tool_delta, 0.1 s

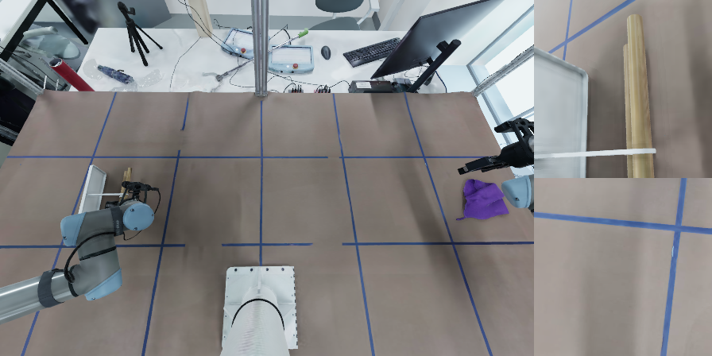R 738 611 259, -7 100 2, 99 7 12, 88. L -574 767 169, -68 68 27, 71 70 5, 15. Camera 814, 1 94 35, 100 -1 0

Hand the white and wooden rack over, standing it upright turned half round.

R514414469499500499489 L504489487500500500485
